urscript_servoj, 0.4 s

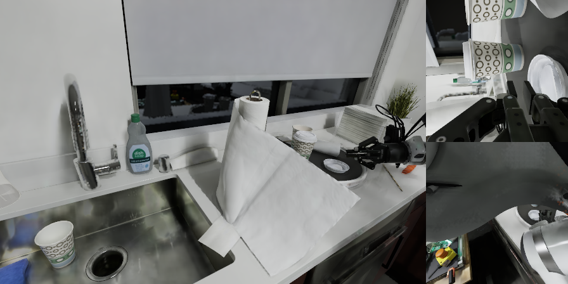R joints -65 45 25 -103 67 108 129, 601 -241 91, 63 75 -20, -14 -14 -98, 15. Camera 142 559 438, 84 -37 -40, -39 -92 4
servoj([-1.1432, 0.7799, 0.4297, -1.7980, 1.1744, 1.8921, 2.2448])
rq_move(211)

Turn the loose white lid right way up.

servoj([-1.0088, 0.5715, 0.3526, -1.9136, 1.0212, 2.1443, 2.4021])
rq_move(110)
